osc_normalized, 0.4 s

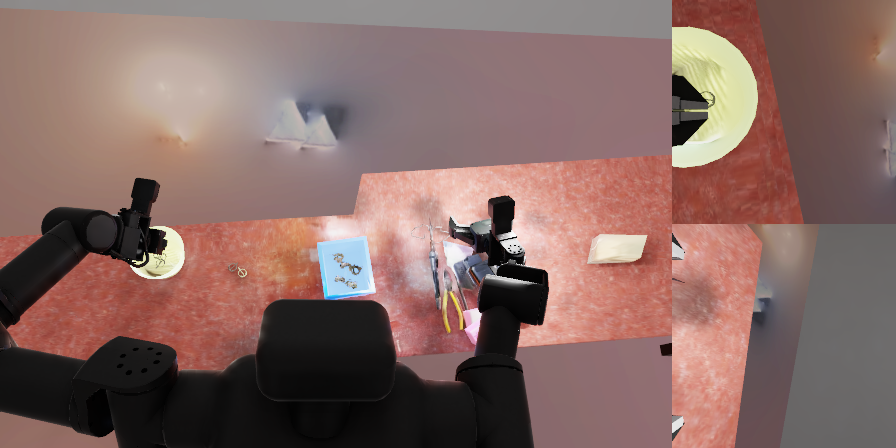R 470 -329 139, 80 21 -57, 27 -96 2, 107. L 366 415 98, 22 1 -98, -9 -99 -3, 2. Camera 1 -10 1259, 35 0 -94, 4 -100 1

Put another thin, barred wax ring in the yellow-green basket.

[0.000, 0.000, 0.000, 0.000, 0.000, 0.000, -1.00, 0.037, 0.072, -0.299, -0.007, -0.010, 0.017, 1.00]
